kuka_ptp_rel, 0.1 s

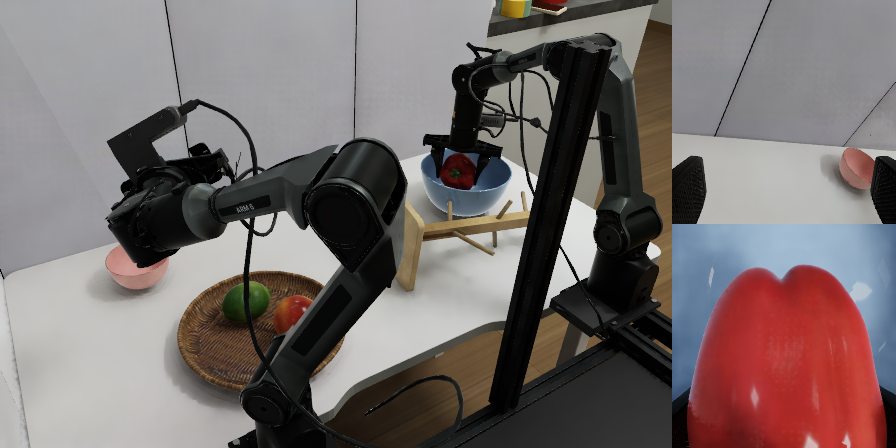R joints 0 115 -82 -2 58 53, 398 -302 100, 4 0 -100, -77 -64 -3, 72. L joints 41 64 -33 -90 65 88, 310 312 327, 89 -41 -21, -30 -86 42, 78. Camera -439 485 733, 72 -41 -56, -50 -87 0

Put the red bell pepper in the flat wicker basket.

R: PTP_REL {A1 0.65, A2 -1.25, A3 -1.76, A4 -0.04, A5 2.00, A6 -0.58}
R: GRIP(31.8)
L: GRIP(78.0)
